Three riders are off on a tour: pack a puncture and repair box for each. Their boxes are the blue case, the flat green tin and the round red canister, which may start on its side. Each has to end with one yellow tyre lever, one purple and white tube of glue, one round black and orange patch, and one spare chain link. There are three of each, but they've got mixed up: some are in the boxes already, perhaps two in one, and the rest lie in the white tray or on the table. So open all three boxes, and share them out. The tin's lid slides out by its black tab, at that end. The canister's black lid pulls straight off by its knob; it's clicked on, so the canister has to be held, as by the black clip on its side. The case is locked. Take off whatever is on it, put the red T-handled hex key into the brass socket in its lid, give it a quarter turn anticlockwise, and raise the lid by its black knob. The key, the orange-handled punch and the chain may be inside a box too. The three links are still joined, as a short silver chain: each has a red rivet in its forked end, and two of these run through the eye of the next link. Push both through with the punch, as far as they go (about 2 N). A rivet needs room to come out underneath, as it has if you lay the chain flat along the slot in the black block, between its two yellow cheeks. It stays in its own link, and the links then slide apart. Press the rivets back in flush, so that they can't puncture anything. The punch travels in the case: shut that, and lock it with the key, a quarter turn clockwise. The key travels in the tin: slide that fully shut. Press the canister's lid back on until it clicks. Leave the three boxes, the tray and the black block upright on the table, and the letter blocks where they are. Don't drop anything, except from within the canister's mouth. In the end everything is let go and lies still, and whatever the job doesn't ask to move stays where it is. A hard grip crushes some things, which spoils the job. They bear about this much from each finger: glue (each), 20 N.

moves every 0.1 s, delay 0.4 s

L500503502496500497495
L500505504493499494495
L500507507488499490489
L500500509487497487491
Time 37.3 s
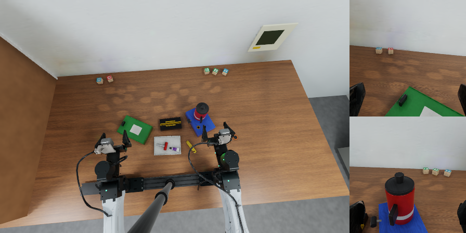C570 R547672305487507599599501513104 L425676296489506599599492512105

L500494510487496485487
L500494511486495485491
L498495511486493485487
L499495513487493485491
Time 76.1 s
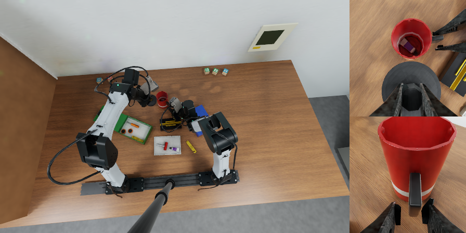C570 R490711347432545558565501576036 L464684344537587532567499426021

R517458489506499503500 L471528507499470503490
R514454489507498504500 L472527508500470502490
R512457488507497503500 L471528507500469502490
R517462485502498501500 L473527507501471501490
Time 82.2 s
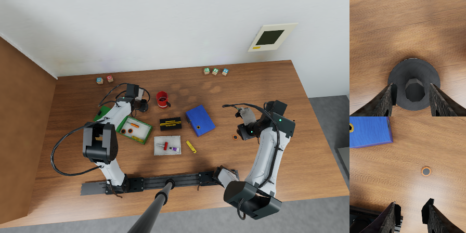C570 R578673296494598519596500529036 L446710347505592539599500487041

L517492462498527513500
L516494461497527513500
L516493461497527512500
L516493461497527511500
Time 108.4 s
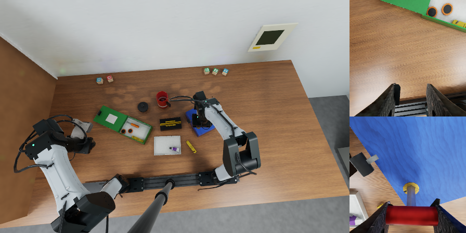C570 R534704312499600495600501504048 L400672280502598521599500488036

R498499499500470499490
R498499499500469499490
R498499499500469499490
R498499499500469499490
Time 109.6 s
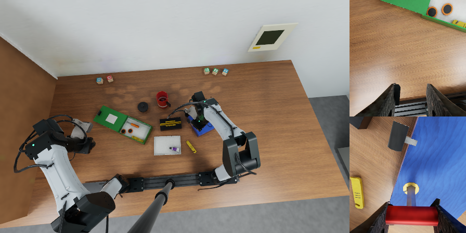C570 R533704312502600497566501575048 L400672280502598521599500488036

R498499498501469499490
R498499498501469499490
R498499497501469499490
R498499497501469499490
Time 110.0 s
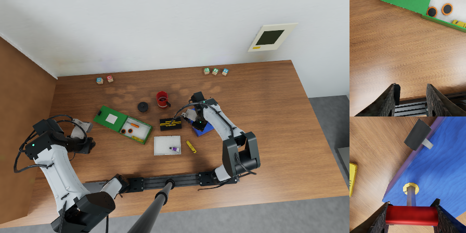C570 R533705312503600497543501590048 L400672280502598521599500488036

R498499497501473499490
R498499497501477500490
R498499497501484500490
R498499497500490500490
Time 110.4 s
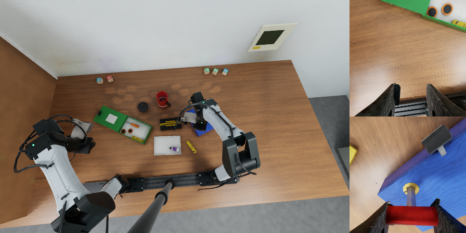C570 R533705311504600498516501599048 L400672280502598521599500488036

R498499497500494500490
R498499497500495500490
R498499497500495500490
R498499497500495500490
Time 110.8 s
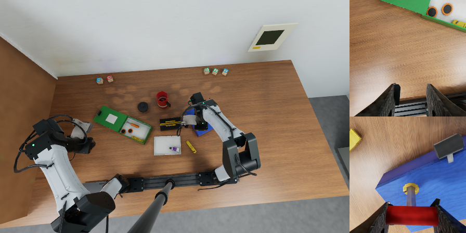C570 R533705311504600499501501600048 L400672280502598521599500488036

R498499497500496500490
R499499498500497500490
R499499498
R500499498
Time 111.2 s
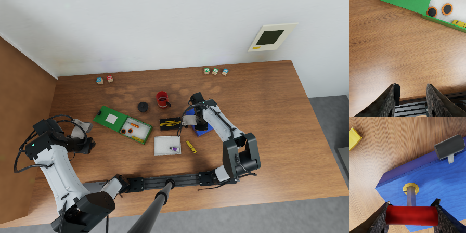C570 R533705311504600499499501600048 L400672280502598521599500488036

R500499498
hold
hold
hold
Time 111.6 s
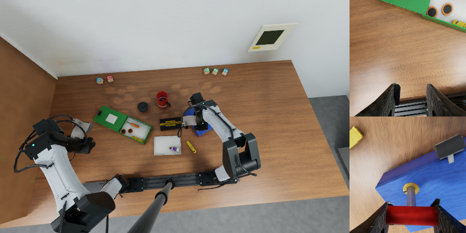C570 R533705311504600499496501600048 L400672280502598521599500488036

hold
R500499500501501500519
R500499500501501500519
R500499501501501500512
R501498503
R502498503
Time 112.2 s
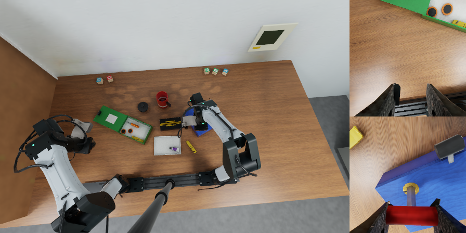C570 R533705311504600499496501600053 L400672280502598521599500488036

R502498503
R501487504
R500476504500501500500
R498463508501505500500
R497456513504508501500
R496467513505516501500
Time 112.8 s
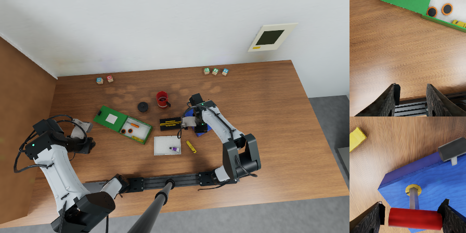C570 R533705310504600499495502600065 L400672280502598521599500488036

R495480511504522501500
R495491508502526501500
R495494508502528501500
R494495508502529501500
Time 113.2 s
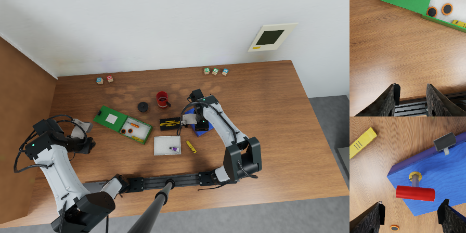C570 R532695310505600497499503600065 L400672280502598521599500488036

R493495507501529501500
R492496506500529501496
R491497507500529501500
R491498507500529501500
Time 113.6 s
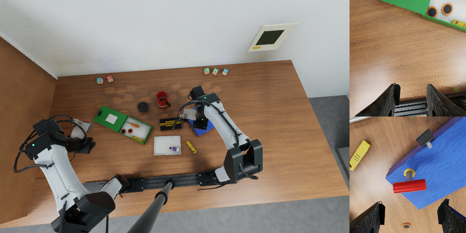C570 R532691312504600500526499596065 L400672280502598521599500488036

R491500507500530501500
R492500507499530501500
R492500507499530501500
R492500507499529501500
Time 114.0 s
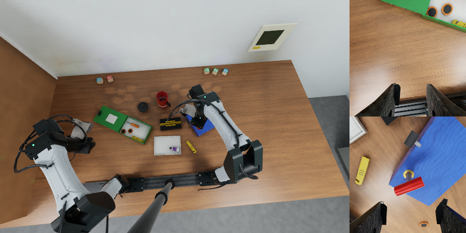C570 R530689313503600501552497585062 L400672280502598521599500488036

R491500506499529501500
R491500507499529501495
R491500507499530501495
R492500507499530501500
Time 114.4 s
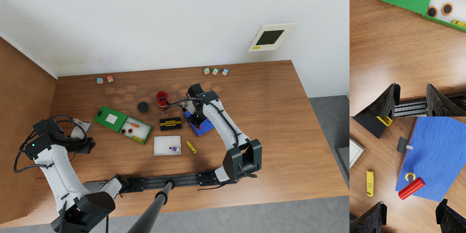C570 R529688314503600501574497567062 L400672280502598521599500488036

R492500507499530501500
R492499507499529501500
R492500507499529501500
R492500507499529501500
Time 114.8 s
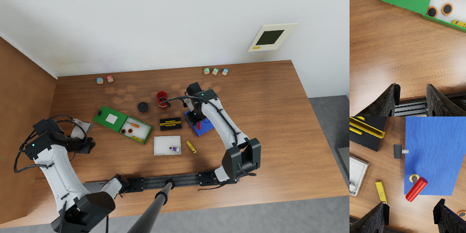C570 R528687315502600501590498544057 L400672280502598521599500488036

R492500507499529500500
R492500507499529500495
R492500507499530500495
R493500508499530500500
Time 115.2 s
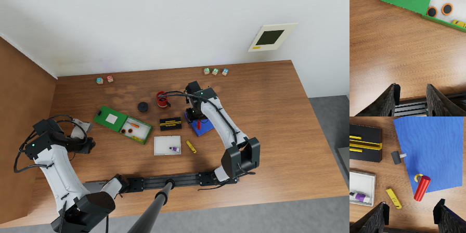C570 R527686316501600501598499517057 L400672280502598521599500488036

R492500508499530500500
R492500508499529500500
R492501507499529500500
R493501507499529500500
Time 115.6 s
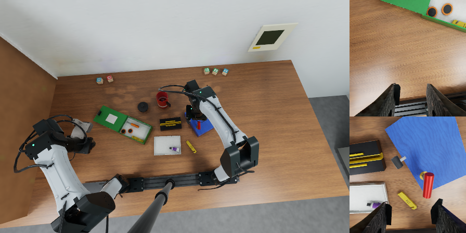C570 R525684317501600501599499489053 L400672280502598521599500488036

R493501507498530500500
R493500507498530500495
R493501508499530500495
R493501508499529500500
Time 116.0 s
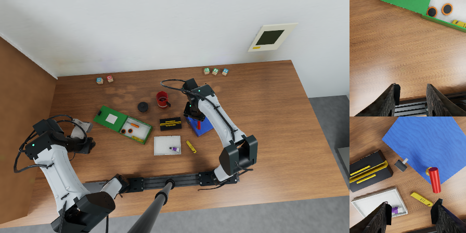C570 R524683318500600500593500462053 L400672280502598521599500488036

R493501507499529500500
R493501507499529500500
R493501507499529500500
R493514508499528500500
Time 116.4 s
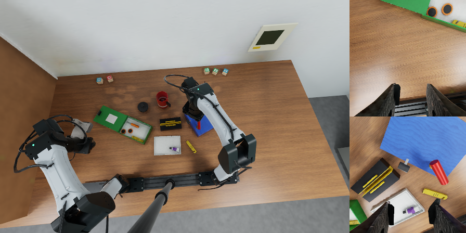C570 R523682319499600500578501437048 L400672280502598521599500488036

R493527508499527500500
R495541505497519499500
R499548499495511498500
R500546497495506497500
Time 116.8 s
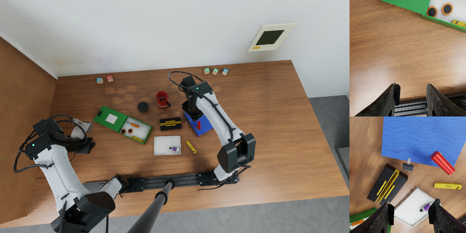C570 R521681320498600501558502418048 L400672280502598521599500488036

R500538497495503497500
R500531498496502498500
R501528498496501498500
R501525497496500498500
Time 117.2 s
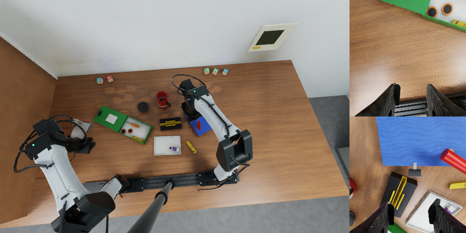C570 R520692322497600502545503411048 L400672280502598521599500488036

R501524498496500498500
R501522498497500498500
R501522498497500497500
R502521497497500497500
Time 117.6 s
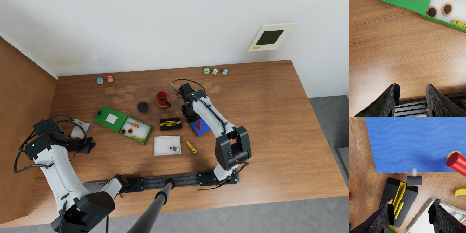C570 R520698322497600502544503410048 L400672280502598521599500488036

R502521498497500497500
R502519497496500497500
R502516498496500497500
R502514498497500497500
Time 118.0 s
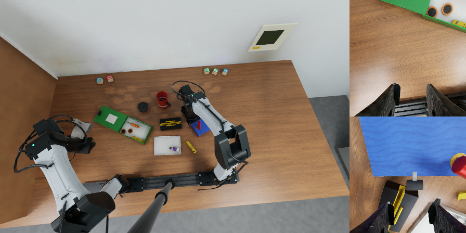C570 R520701322497600502544503410048 L400672280502598521599500488036

R502513498497500498500
R502512498497500498500
R501512498497500498500
R501510498498500498500
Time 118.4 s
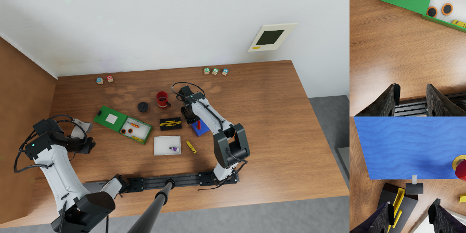C570 R520703322497600501544502410048 L400672280502598521599500488036

R501506499
R501502500
hold
hold
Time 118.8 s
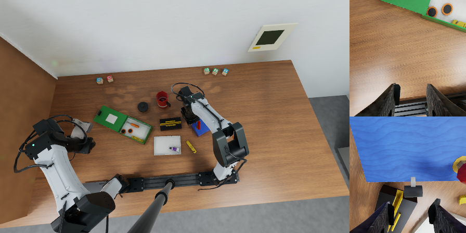C570 R520705321498600499544500410048 L400672280502598521599500488036

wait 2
R500504499501498498500
R499508497501495498500
R500511495500495498500
R502510497499496498500
R503509499499497499500
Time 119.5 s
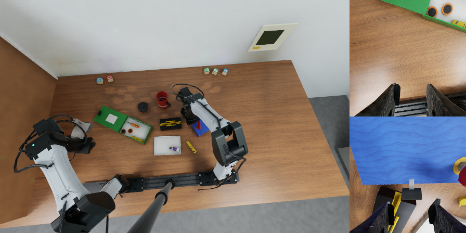C570 R520706321499600499544500410048 L400672280502598521599500488036

R502509499
R502508500
R501508501
R501506502
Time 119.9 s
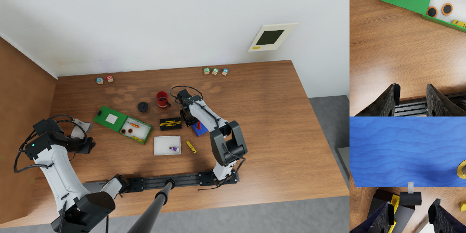C570 R520709320500600499546499411048 L400672280502598521599500488036

R501504501
R502502500
hold
hold
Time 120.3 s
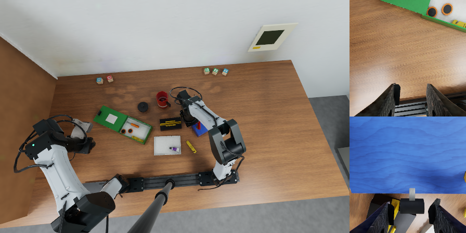C570 R519712321500600499547499412048 L400672280502598521599500488036

hold
R501500500500499500495
R501500500501499500495
R501499500501500500492
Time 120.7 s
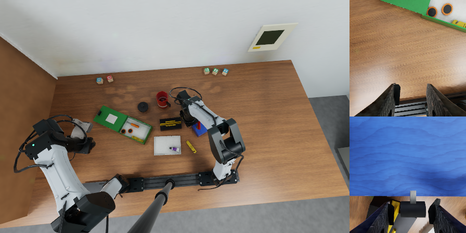C570 R519712321500600499547499412048 L400672280502598521599500488036

R501499500500500500492
R501497501501500500492
R500497501501500500492
R500497501501500500492
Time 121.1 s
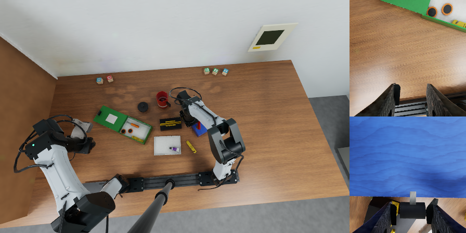C570 R520713320501600499548499412040 L400672280502598521599500488036

R500497501501500500492
R500497501500500500492
R499497501500500500492
R499498502501500500492
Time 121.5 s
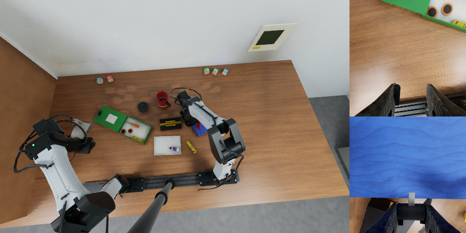C570 R520713320501600499548499412028 L400672280502598521599500488036

R499497503501500500495
R499498502501500500506
R500490504
R501483505
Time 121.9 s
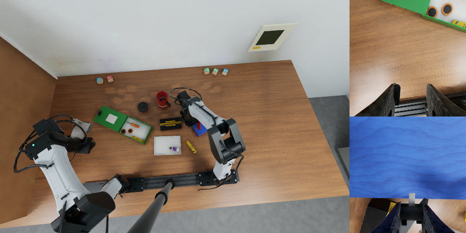C570 R520713320501600499548499412024 L400672280502598521599500488036

R503476507
R503472507
R506466509
R509462510
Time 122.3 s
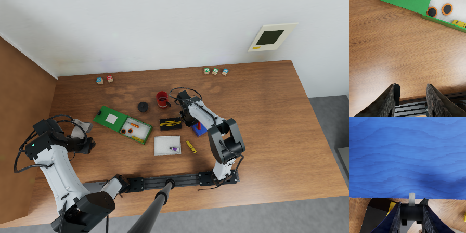C570 R520712321501600499548498412024 L400672280502598521599500488036

R513462512
R516463513
R520465514
R522467515
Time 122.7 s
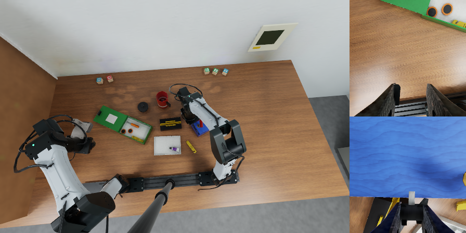C570 R521704322502600498548497413024 L400672280502598521599500488036

R525470517
R527472518
R529476518
R528480518
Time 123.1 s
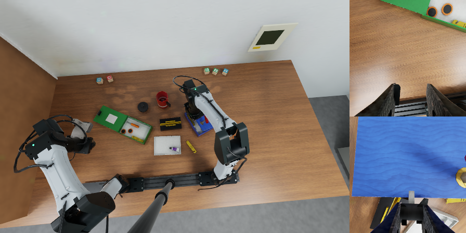C570 R527694325502600498548497413024 L400672280502598521599500488036

R527486518
R528490519
R530493518
R532495516
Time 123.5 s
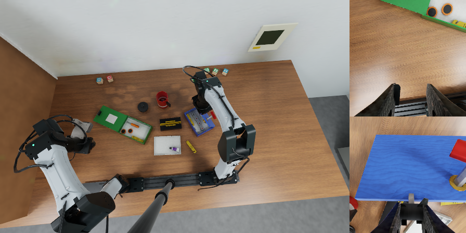C570 R537686330502600500547499412024 L400672280502598521599500488036

R532498515
R532500516
R532503518
R531506519
